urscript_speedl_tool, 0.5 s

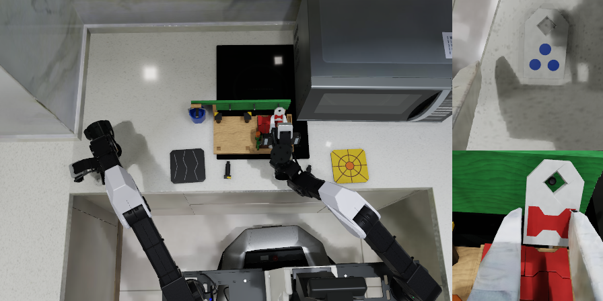R 163 1220 464, -2 17 98, 100 0 2, 31. L -391 1293 306, -36 92 -12, -32 0 95, 79. Camera 1336, 0 96 28, 100 0 0

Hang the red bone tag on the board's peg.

speedl(in_tool([-0.004, 0.000, 0.015, 0.00, 0.00, 0.00]), a=5) # right
rq_move(255) # right
speedl(in_tool([0.000, 0.000, 0.000, 0.00, 0.00, 0.00]), a=5) # left
rq_move(53) # left
